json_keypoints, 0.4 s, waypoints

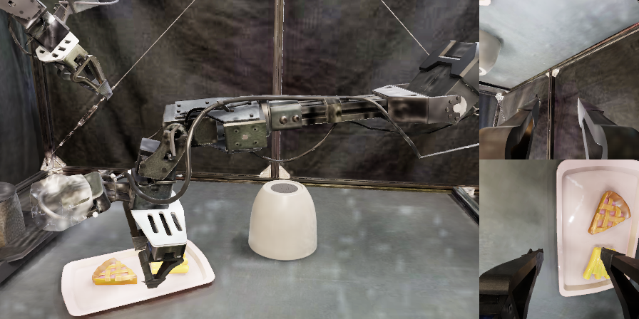R -78 156 71, 16 31 -94, 82 49 30, 62. L 162 311 270, 50 -49 -71, 71 71 0, 39. Camera -573 -47 392, 94 13 -31, 14 -99 0
{"right": {"points": [-96.9, 119.1, 183.8, -111.5, 135.9, 58.9, -44.5, 176.5, 83.6]}, "left": {"points": [102.5, 370.4, 355.6, 183.1, 332.1, 270.1, 141.4, 290.2, 270.0]}}

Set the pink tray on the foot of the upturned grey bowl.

{"right": {"points": [-97.0, 120.2, 138.3, -95.1, 146.5, 19.4, -61.2, 167.8, 32.0]}, "left": {"points": [102.4, 370.4, 355.6, 183.3, 332.4, 270.1, 141.1, 289.9, 270.0]}}
